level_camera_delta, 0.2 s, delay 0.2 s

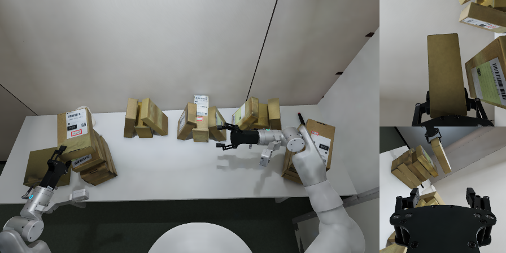R 82 706 362, -100 0 5, 2 -88 48, 70. L -486 710 308, 17 9 98, -3 100 -9, 48. Camera 1030, -4 87 50, 100 4 0

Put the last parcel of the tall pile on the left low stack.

R500500500500500500501 L489505495497493499455
